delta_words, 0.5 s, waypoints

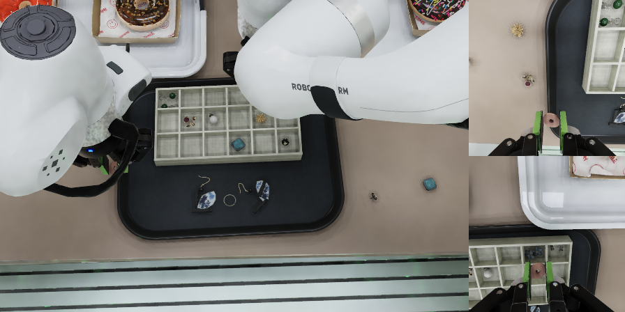R 45 799 426, 0 100 -1, 100 0 1, 20. L -179 798 301, 1 100 0, 100 -1 9, 21. Camera 866, -1 93 37, 100 1 0

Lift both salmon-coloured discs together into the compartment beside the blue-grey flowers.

R left 41 down 18 away 7 tipaway 0 close 20 L right 19 away 15 ccw 2 tipleft 1 close 21
